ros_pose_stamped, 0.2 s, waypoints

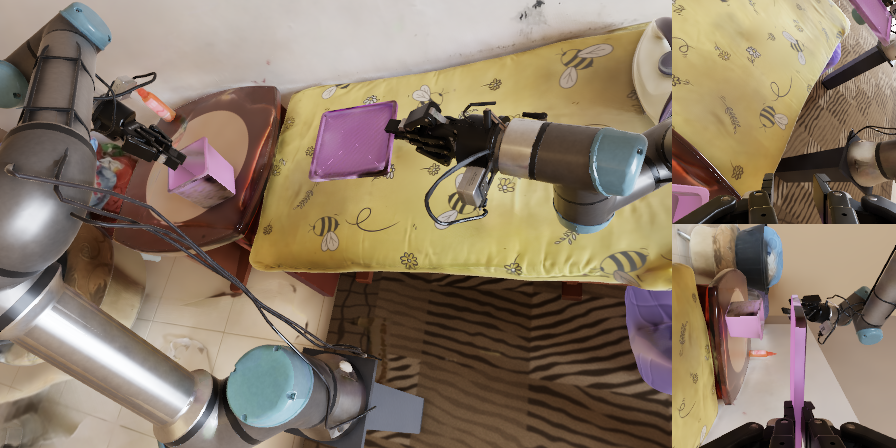R 404 244 218, 28 96 0, 0 0 100, 9. L 379 723 223, -24 -59 -77, -71 -44 55, 36. Camera 6 2 729, 36 48 -80, 21 -88 -44
right_pose: {position: {x: 0.4038, y: 0.2440, z: 0.2184}, orientation: {x: 0.103, y: 0.701, z: 0.699, w: 0.100}}
right_gripper: {position: 0.0090}
left_pose: {position: {x: 0.3795, y: 0.7229, z: 0.2231}, orientation: {x: 0.849, y: -0.408, z: 0.020, w: 0.335}}
left_gripper: {position: 0.0362}

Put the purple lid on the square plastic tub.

right_pose: {position: {x: 0.4238, y: 0.3504, z: 0.2235}, orientation: {x: 0.035, y: 0.708, z: 0.705, w: 0.033}}
right_gripper: {position: 0.0002}
left_pose: {position: {x: 0.3991, y: 0.6953, z: 0.2309}, orientation: {x: 0.816, y: -0.295, z: 0.013, w: 0.496}}
